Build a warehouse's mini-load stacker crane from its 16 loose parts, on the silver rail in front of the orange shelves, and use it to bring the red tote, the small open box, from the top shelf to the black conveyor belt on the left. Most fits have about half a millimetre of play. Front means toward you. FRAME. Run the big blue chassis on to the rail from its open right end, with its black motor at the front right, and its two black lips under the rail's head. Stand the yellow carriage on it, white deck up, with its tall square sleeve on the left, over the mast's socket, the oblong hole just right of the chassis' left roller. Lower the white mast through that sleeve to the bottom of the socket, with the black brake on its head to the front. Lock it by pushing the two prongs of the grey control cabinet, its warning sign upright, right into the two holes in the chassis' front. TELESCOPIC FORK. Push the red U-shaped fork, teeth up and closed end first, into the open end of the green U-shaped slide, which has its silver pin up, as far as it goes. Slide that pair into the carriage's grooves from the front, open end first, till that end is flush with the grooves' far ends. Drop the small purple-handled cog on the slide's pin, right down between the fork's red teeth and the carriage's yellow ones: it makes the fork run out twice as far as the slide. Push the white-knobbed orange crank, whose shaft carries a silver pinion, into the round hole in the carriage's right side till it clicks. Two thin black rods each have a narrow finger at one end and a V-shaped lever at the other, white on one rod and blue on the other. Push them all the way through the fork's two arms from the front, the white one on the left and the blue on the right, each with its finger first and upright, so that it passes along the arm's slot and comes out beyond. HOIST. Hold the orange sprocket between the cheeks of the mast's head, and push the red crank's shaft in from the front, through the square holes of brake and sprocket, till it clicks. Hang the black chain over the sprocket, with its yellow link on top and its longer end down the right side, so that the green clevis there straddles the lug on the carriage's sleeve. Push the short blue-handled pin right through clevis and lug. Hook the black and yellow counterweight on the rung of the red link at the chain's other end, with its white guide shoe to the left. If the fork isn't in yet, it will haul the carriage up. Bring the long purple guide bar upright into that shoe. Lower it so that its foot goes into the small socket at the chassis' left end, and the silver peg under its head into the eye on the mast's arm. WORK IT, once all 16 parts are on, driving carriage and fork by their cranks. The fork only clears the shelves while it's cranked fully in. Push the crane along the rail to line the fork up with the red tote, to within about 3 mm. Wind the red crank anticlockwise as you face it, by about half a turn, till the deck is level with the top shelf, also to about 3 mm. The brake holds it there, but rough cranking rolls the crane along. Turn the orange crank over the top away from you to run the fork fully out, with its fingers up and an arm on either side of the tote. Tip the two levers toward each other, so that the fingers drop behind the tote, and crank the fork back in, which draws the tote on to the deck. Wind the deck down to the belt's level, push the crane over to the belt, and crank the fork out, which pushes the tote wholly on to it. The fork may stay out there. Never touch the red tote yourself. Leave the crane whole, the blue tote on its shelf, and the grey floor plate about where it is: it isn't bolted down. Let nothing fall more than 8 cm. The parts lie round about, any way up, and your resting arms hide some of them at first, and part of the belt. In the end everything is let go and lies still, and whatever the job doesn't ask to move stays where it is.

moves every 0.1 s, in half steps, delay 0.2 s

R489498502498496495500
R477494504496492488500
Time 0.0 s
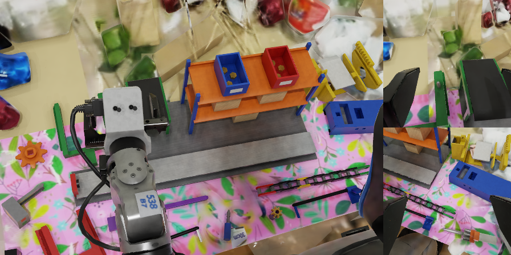C563 R601642318444557560578510562082e606628255 L489651337485534593599501515082e508639253

R468492505495488483500
R468492505495488483500e533480508
R480496503496492488500e532480501
R475496504494488487500
R471498509493486483500
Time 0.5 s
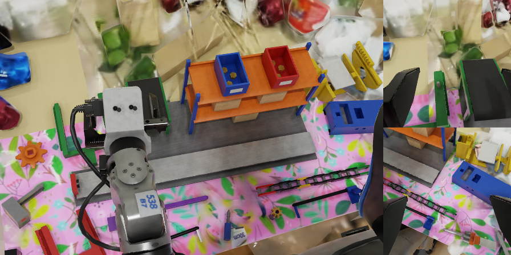C563 R597641319447565554574504567082e610626257 L489651337485534593599501515082e508639253

R474498508492484480500
R475502510491484478482
R477504515491482473482
R485504512493488478490
R488508510491488478500
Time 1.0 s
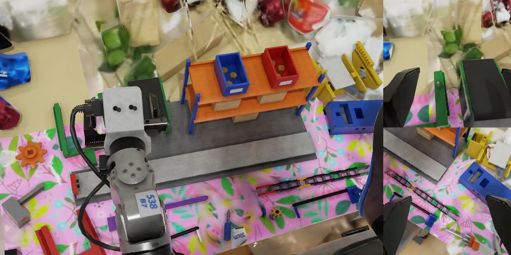C563 R591640321451576543564498577065e617621264 L489651337485534593599501515082e508639253

R488508515491484473500
R490508522489478466500
R494514521486480467500
R498518523486480467500
R502520524486480467500
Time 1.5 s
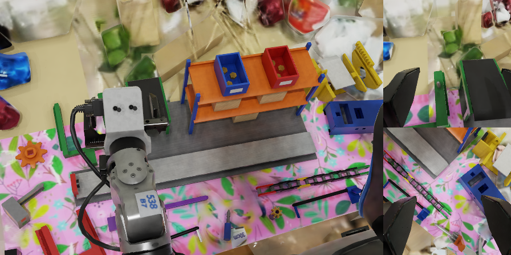C563 R587641325462588530549492587064e621614279 L489651337485534593599501515082e508639253

R508522524487480465500
R510522525487480465500
R509516516491488478500
R513516517492488480500
R515514523494486476500
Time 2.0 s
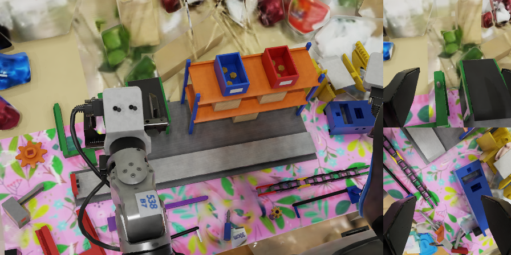C563 R588645330480597516532491594064e621606292 L489651337485534593599501515082e508639253

R514508526497486478500
R517514523496486477500
R520514526496486477500
R521510531497486478500
R526512529497488478500
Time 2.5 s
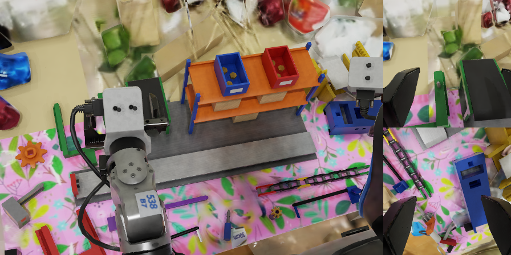C563 R589649333493599508519493598064e618602298 L489651337485534593599501515082e508639253

R525512530497486478500e485478522
R524512532497486478500e482480525
R518508521497490486500
R519510518496492488500
R515506523498492489500
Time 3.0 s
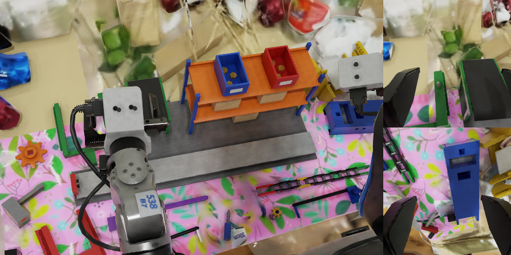C563 R594652338509600504507495600064e615600303 L489651337485534593599501515082e508639253

R514506526500492487500
R516504527501492485500
R516502527502492488500
R511496523503494492500
R511496521504496495500e495486509
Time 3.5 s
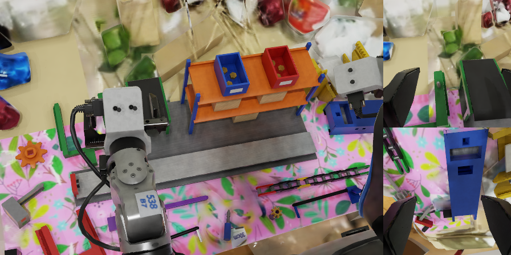C563 R597655340517599500500500600064e612600305 L489651337485534593599501515082e508639253

R509496522504496495500e492486510
R510498519501498496500
R511500517501498496500
R506498519503498497500
R504496518505496498500
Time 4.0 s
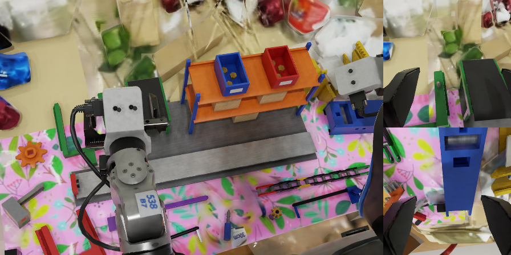C563 R600657342522598500496501600064e611599306 L489651337485534593599501515082e508639253

R506494519505498498500
R505494521505498498500
R509494522506498496500
R506494524506496496500
R506492524506496496500
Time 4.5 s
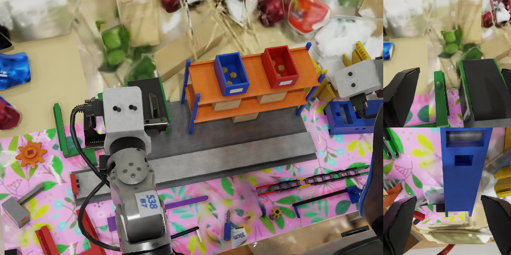C563 R601659342524597498494503600064e610599307 L489651337485534593599501515082e508639253

R506494524506498496500
R507494522505498498500
R507494522505498498500
R505490521505498498500e493488508
R503490520507498498500e495486509
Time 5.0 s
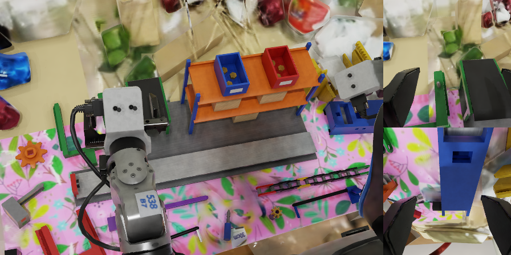C563 R603660344527596498492505600064e609600307 L489651337485534593599501515082e508639253

R502490513
R502492511
R499488515
R497488514
R497488514
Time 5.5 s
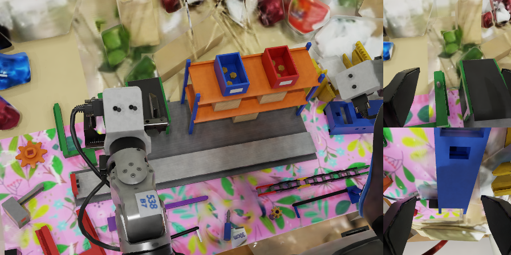C563 R604660345528596499490504599064e609599308 L489651337485534593599501515082e508639253

R497488514
R497488514
R497488514
R499488515
R497488514
R498490512
R500490513
R498490510
R498490510
R498490510
R498492510
R500492511
R500490511
R498490510
R498492510
R498490510
R498490510
R498490510
R498492510
R498490510
R501492509
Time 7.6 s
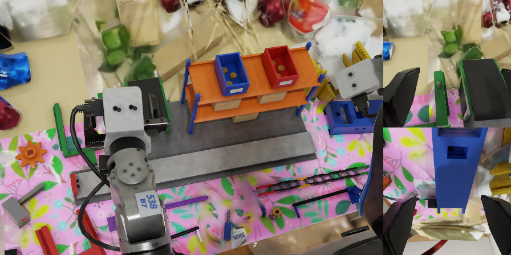C563 R604659345528596500490503599064e609599308 L489651337485534593599501515082e508639253

R499494508
R500494506
R500494506
R500494506
R500494506
R500494506
R498496506
R498496506
R502508507
R505518508
R507526509501502503500
R506526506
R506524506
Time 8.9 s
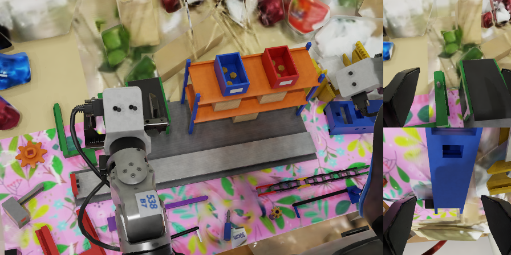C563 R604662346528596501490502600064e608600308 L489651337485534593599501515082e508639253

R506522506
R505522504
R505520504499502502500
R505518504
R505516504
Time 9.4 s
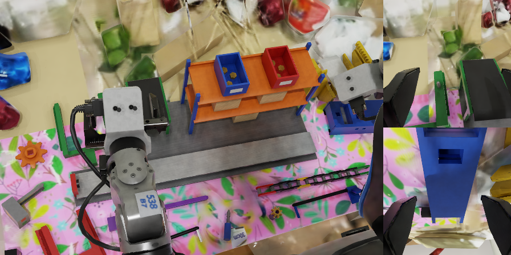C563 R606666347527596501491502600064e606603308 L489651337485534593599501515082e508639253

R506514502
R504514499
R503514499
R502514501
R502508501
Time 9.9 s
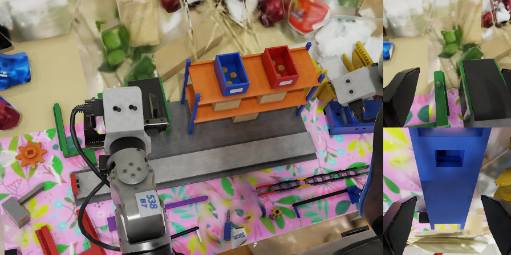C563 R607669347527596501491502600064e605604308 L489651337485534593599501515082e508639253

R504508499
R503510499
R504512499
R502512501
R504512499
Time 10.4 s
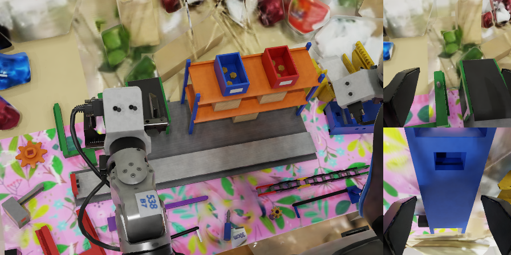C563 R607671348526596501491501600064e604606308 L489651337485534593599501515082e508639253

R504512499
R504512499
R503508499
R503508499
R503510499
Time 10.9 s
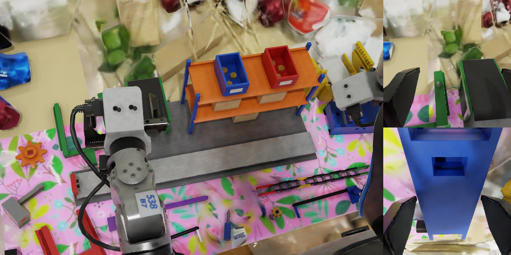C563 R607673348526597501492501600064e603607308 L489651337485534593599501515082e508639253

R504510499
R505506498
R503504497
hold
hold
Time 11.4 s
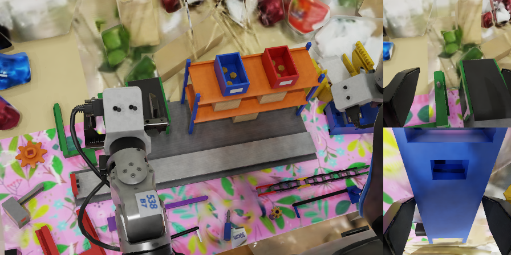C563 R608675348526597501492502600064e602607309 L489651337485534593599501515082e508639253

hold
R503500499501500498478
R503500499501500498478
R502500501500500500489
R502500501500500500489
R502500501500500500489
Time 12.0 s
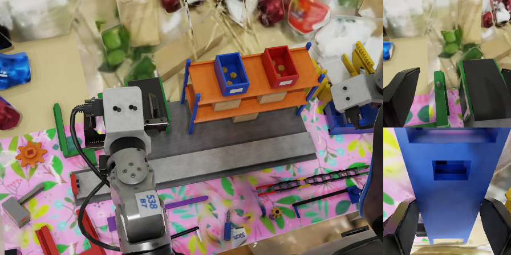C563 R607675348526597501492501600054e603607308 L489651337485534593599501515082e508639253

hold
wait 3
R502490501 L510496497503508514500
R502480501 L518490496505516527500
R500470500 L523490496506516530500
R500466500 L522488499508514524500
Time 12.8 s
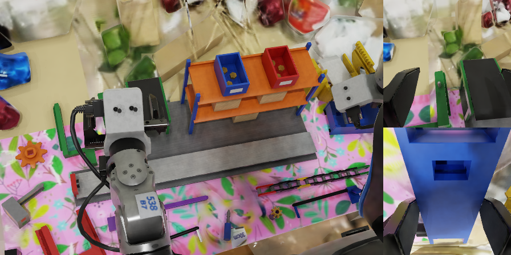C563 R608674348526597501491501600054e603607308 L490651336486533594599507512082e507639251

R497462503 L518490498507512522500
R494460504 L513492498507512522500
R494470506 L510498497503508514500
R488490498502496501490 L514498497505510521500
R484504490502492501490 L519498494509514529500
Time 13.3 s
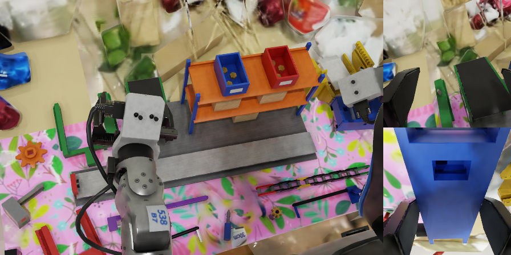C563 R608667347527596500491502600054e607603308 L493648336491526596597523503082e505639248

R490504492502494501490 L516498497508512524500
R491506490502494501490 L513498498506508519500
R489510490503492499490 L511500498506508519500
R487514483503490499490 L510500495506508524500
R488512487504490499490 L510502495505508521500
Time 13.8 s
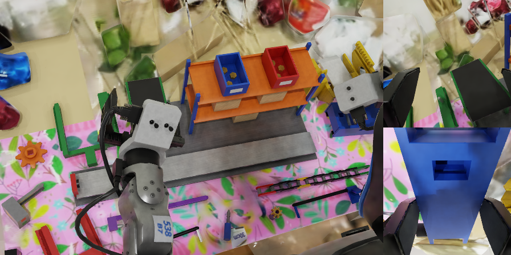C563 R605670343525597501486503599054e608604307 L497647336495520598592538497082e504638246

R487510489504488499490 L515500495508510524500
R489510490505488498490 L517500493511512529500
R492508493503492497490 L515500495510510525500
R491502497 L517500493511512528500
R487498502 L517500493514514533500
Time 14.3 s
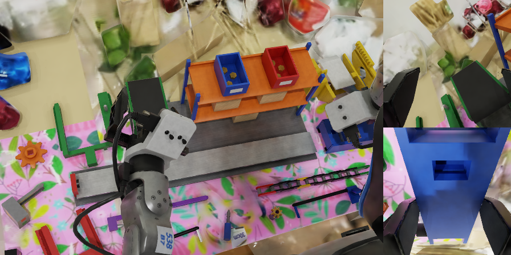C563 R603674339525597503479503598054e609605305 L500647335500512599583555493082e501637244

R489496502 L522502493514516539500
R492496504 L524502492515516540500
R497494508 L524500492518516538500
R497494508 L524500494518516538500
R497494508 L524500494518516538500
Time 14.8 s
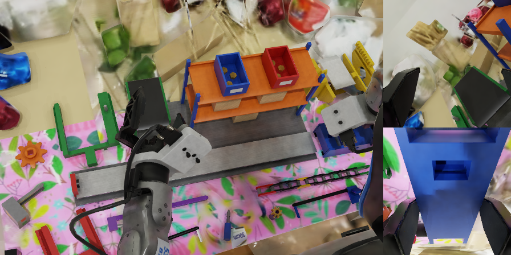C563 R601674339526597503479502598054e609606305 L505646334510503599565576492082e499636244

R497494508 L521500495519516537500
R497494508 L512502496512510526500
R497494508 L512504496511510523500
R496496505 L512502496513508524500
R497498503 L510502495513510524500
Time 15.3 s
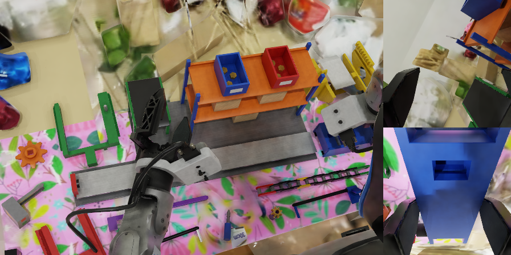C563 R601674339526596504479502598054e609606305 L509646333521494598545589495082e496635245

L510502495511508523500
L508502496509508522500
L508502496510508521500
L505504498510506519500
L505504498508506518500
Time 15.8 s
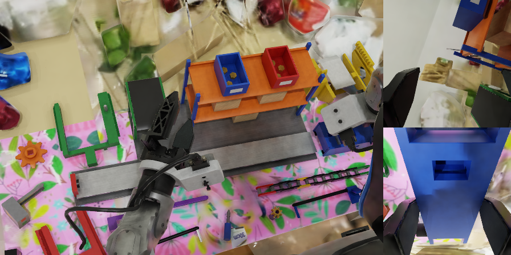C563 R601674339526596504478502598054e609606305 L513645332530490595529596501082e494634247

L505504498508506518500
L505502498510506519500
L505502498510506519500
L501502498506504513500
L501502498506504513500
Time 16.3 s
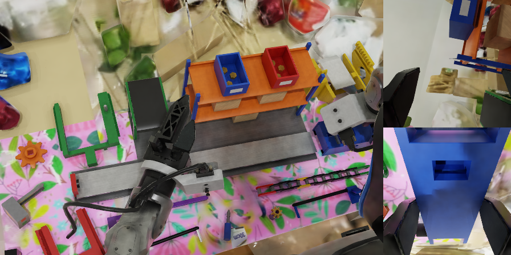C563 R601673339526596504478501598054e609606305 L516646331537488592516598507082e493633248

L503502499508504513500
L503502499510506519500
L503504499510506519500
L498504499507502515500
L496502501504500508500
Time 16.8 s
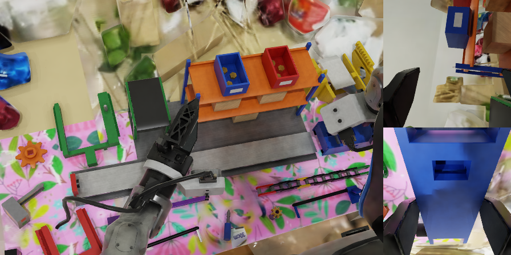C563 R601673339526596504478501598054e609606305 L518646331544487589506599512082e492633249

L493500502
L490500503
L490500503
L490500503
L490498503
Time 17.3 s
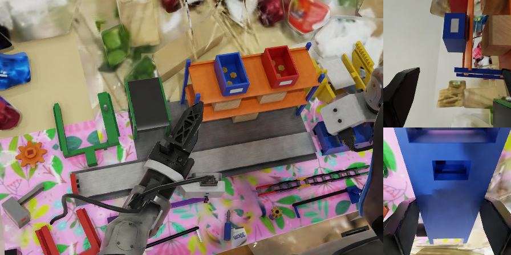C563 R601673339526596504478501598054e609606305 L519646330546487588503599513082e492633250

L490498503
L490500503
L490498503
L490498503
L490498503
L490498503
L490498503
L490498503
L492498504
L493498502
L495500502
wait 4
L507500498507504511500
L516500497515510524500
L524506494519516537500
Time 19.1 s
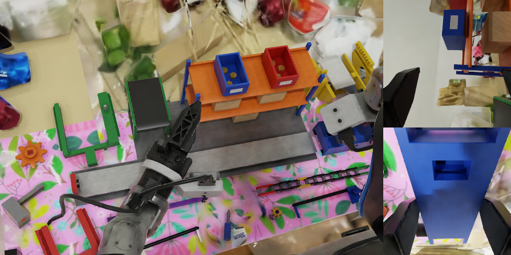C563 R601673339526596504478501598054e609606305 L518646331546486588502599515082e492632251

L527512491518518538500
L526512488518518538500
L526512488518518538500
L525512490518520538500
L527512491518520538500
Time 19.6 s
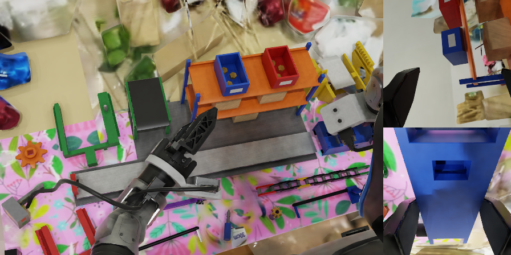C563 R601673339526596504478501598054e609606305 L523646329560488579478593530082e490631253

L525514490518518538500
L525514490518518538500
L524512492518518538500
L524512492518520538500
L525512490518520538500
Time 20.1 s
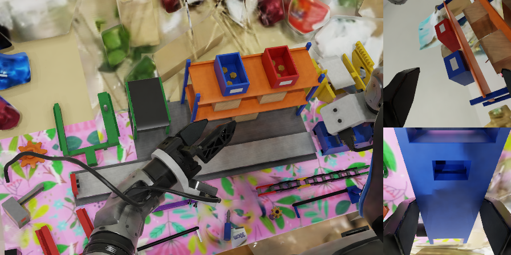C563 R601673339526596504478501598054e609606305 L528648328573496569459578547082e488629257

L525512490518520538500e481476523
L525512490518520538500e478472526
L525512490518518538500
L528516487515518535500
L525516490516518538500
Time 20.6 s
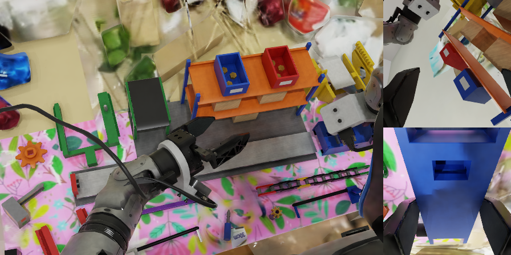C563 R601673339526596504478501598054e609606305 L534650326581510557448557563082e485624262

L522514491515518540500e486470527
L522514491515518540500e483460536
L516512491510512525500
L517514489507512522500
L513512494508512524500
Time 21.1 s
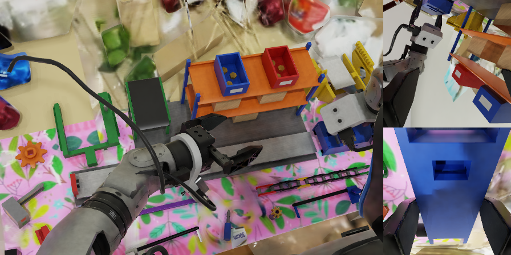C563 R601673339526596504478501598054e609606305 L539652325584527548445534577082e482619267

L512508496508512524500
L511514493506510524500
L511514493506508524500
L510510495508510524500
L506510494506508519500
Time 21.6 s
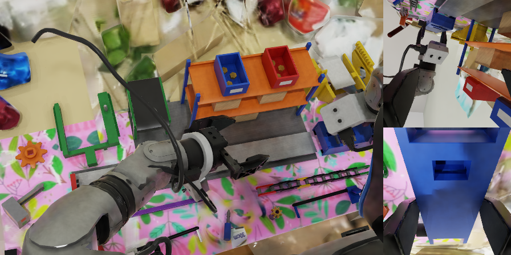C563 R601673339526596504478501598054e609606305 L542654324582539543447521582082e482613273

L506510496505506517500
L507508498505506515500
L508508501507506517500
L506508500507506517500
L507508498507506517500
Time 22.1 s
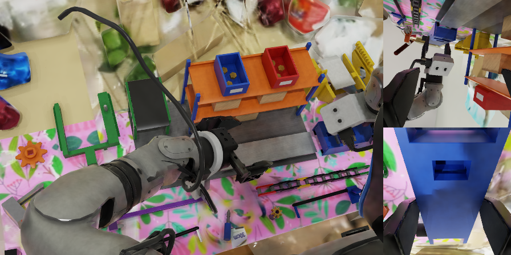C563 R601673339526596504478501598054e609606305 L544656323579548539451511586082e482608277

L505510498505506517500
L506510500505506517500
L504510501505506517500
L506508502507506515500e516474525
L504508501507506515500e516472527
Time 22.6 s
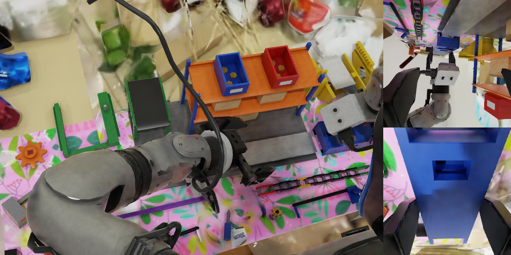C563 R601673339526596504478501598054e609606305 L546657322575555536454503589082e484605282

L504506501504504512500
L497506501501500509500
L498502506
L497498508
L497498509
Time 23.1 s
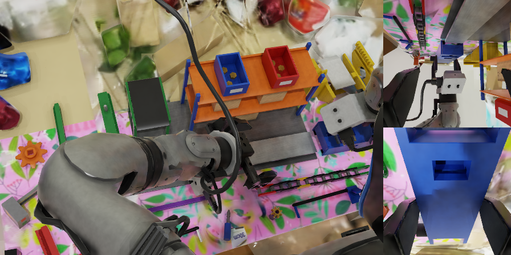C563 R601673339526596504478501598054e609606305 L547659321572560534458498591082e487601285

L497496509
L497496509
L497496509
L497496508
L497496508
L497498508
L497498508
L497498508
